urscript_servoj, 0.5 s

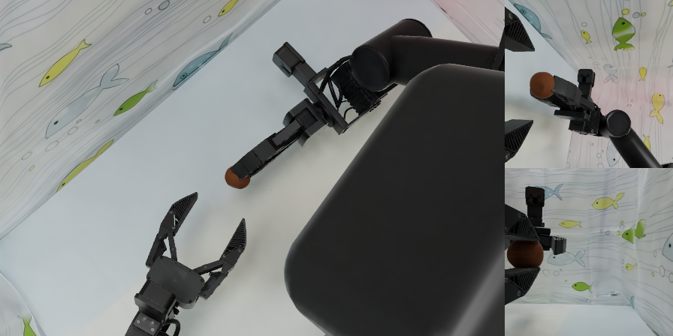R joints -3 -22 26 -60 -58 44 69, 251 -24 184, 18 98 5, 1 5 -100, 31. L joints 15 28 -21 -80 7 -31 -52, 236 41 199, 21 -95 -25, -98 -22 1, 80. Camera 147 65 1111, 10 -11 -99, -75 -66 0
servoj([-0.0500, -0.3773, 0.4564, -1.0464, -1.0124, 0.7695, 1.1969]) # right
rq_move(178) # right
servoj([0.2697, 0.4944, -0.3747, -1.3906, 0.1280, -0.5481, -0.9066]) # left
rq_move(58) # left

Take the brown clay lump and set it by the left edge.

servoj([-0.0504, -0.3753, 0.4584, -1.0436, -1.0121, 0.7695, 1.1992]) # right
rq_move(196) # right
servoj([0.2160, 0.4276, -0.4139, -1.3427, 0.0713, -0.5367, -0.8803]) # left
rq_move(84) # left
